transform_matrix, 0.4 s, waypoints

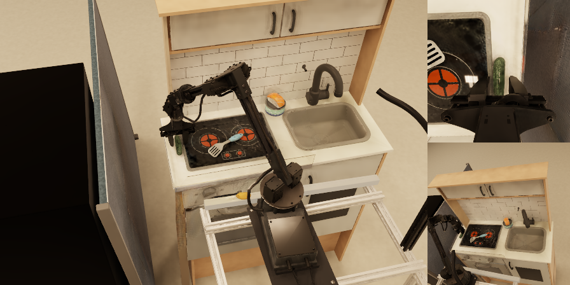R 316 214 33, 2 0 -100, -4 100 0, 31. Camera -592 247 980, 68 -10 -73, -15 -99 0
matrix: -0.999 -0.042 0.016 0.316 -0.042 0.999 0.001 0.214 -0.016 0.000 -1.000 0.033; gripper: 0.031

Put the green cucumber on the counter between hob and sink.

matrix: -0.999 -0.046 0.017 0.319 -0.046 0.999 0.002 0.213 -0.017 0.002 -1.000 0.024; gripper: 0.032
